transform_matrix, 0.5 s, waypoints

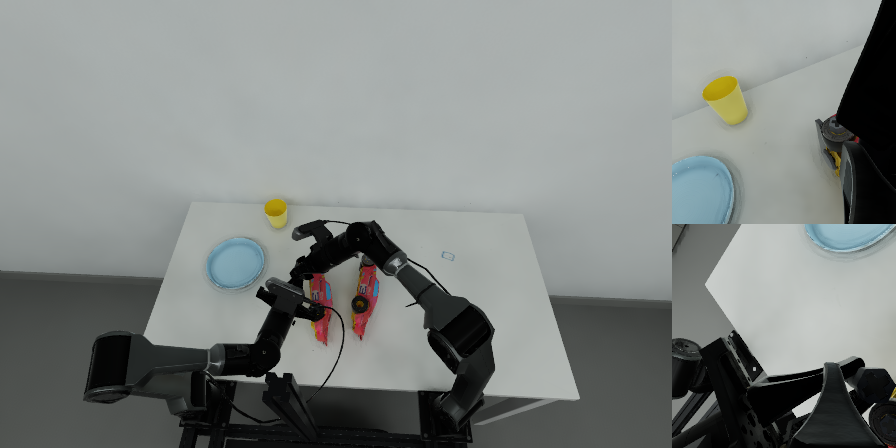R 263 71 245, -1 65 -76, 64 -58 -50, 37. L 246 83 215, 92 -17 -36, -27 -93 -25, 14. Camera -134 -39 1023, 57 3 -82, 5 -100 -1
right matrix: 0.766 0.642 -0.007 0.263 0.493 -0.581 0.647 0.071 0.412 -0.499 -0.763 0.245; gripper: 0.037
left matrix: 0.295 -0.273 0.916 0.246 -0.326 -0.930 -0.173 0.083 0.898 -0.247 -0.363 0.215; gripper: 0.014

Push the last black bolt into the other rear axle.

right matrix: 0.769 0.639 -0.009 0.264 0.494 -0.585 0.643 0.071 0.405 -0.500 -0.766 0.242; gripper: 0.008
left matrix: 0.295 -0.273 0.915 0.246 -0.326 -0.930 -0.173 0.083 0.898 -0.247 -0.363 0.215; gripper: 0.031
